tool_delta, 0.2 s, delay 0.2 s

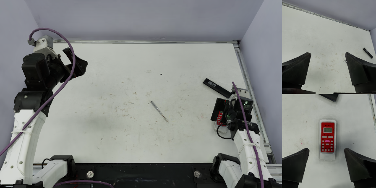R 380 862 399, 19 72 67, 96 0 -27, 86. L -249 623 497, 19 33 92, 90 -43 -3, 90. Camera 939, 0 86 51, 100 0 0

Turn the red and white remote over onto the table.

R500501505500502500499 L500500500
